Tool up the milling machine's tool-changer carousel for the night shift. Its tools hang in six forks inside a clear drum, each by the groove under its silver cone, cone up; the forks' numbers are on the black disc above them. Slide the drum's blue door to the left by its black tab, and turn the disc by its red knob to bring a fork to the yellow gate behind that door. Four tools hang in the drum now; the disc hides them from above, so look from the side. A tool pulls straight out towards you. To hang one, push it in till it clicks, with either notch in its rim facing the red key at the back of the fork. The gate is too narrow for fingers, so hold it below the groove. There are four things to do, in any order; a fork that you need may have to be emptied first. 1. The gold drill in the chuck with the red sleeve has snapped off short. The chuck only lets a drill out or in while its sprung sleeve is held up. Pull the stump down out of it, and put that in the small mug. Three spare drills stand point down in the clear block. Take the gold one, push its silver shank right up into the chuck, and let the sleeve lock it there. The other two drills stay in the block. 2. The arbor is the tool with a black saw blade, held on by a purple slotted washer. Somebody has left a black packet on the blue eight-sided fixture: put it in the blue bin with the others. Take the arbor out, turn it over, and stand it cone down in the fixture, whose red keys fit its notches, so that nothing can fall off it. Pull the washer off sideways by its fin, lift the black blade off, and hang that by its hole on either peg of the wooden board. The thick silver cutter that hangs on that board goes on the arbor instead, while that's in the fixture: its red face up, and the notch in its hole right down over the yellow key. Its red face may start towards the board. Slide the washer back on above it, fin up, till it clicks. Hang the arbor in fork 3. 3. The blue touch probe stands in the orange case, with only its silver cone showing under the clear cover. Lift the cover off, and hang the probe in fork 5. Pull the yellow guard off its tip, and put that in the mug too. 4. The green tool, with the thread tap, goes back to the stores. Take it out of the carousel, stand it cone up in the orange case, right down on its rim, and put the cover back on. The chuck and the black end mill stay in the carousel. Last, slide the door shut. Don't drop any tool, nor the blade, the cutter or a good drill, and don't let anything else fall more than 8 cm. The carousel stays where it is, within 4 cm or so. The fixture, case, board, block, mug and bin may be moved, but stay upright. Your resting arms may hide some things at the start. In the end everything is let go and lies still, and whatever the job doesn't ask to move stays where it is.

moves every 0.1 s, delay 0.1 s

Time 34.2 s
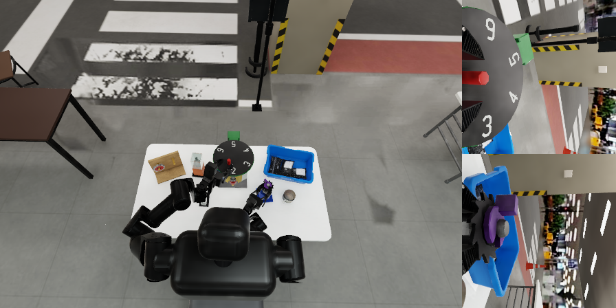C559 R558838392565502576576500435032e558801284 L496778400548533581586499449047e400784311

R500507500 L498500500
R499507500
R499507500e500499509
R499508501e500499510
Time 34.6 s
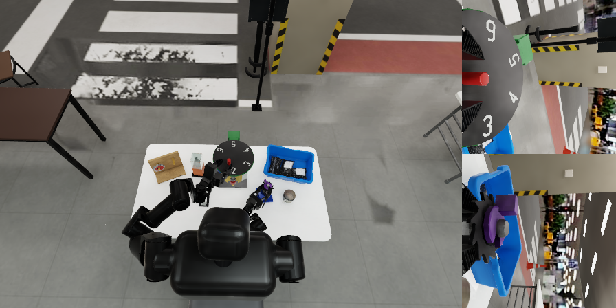C559 R558841392565502576576501435032e557801286 L495778400548533581586499450047e399784311

R499508501
R500505500
R500502500
hold
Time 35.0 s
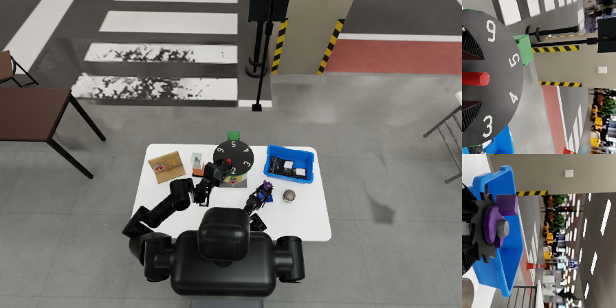C559 R558842392565501576576500435032e557800288 L495778400548533581586499450047e399784311

hold
hold
R500501500500500500539 L496503486500500500508
R500501500500500500539 L493507472500501500508
R500501500499500500532 L493513466501502499507
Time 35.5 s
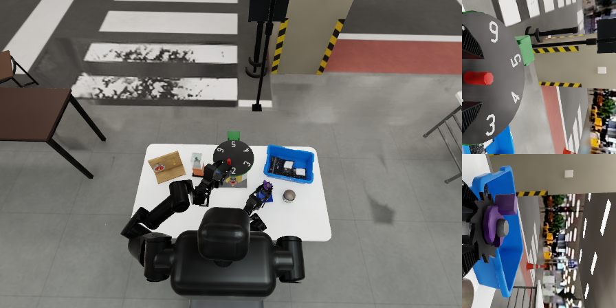C559 R558842392565501576576501435056e557801288 L494779395548533581586500449052e396784307

R500501499499500500514 L493517468
R495501493 L495525469500502498500
R490502488 L496527471501503498500
R487501486 L496534475501504498500
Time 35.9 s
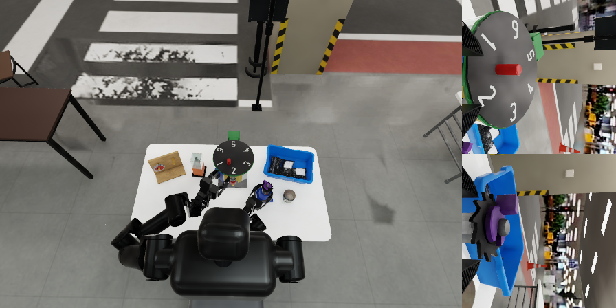C559 R556843390565502576576500435069e557801286 L491786384550529582585500448055e389783294

R487500486 L497536479502504497500
R483501483499493500467 L497541485502503497500
R479502481498485500467 L499543487501504497500
R479503482498481500473 L499543493502504497500
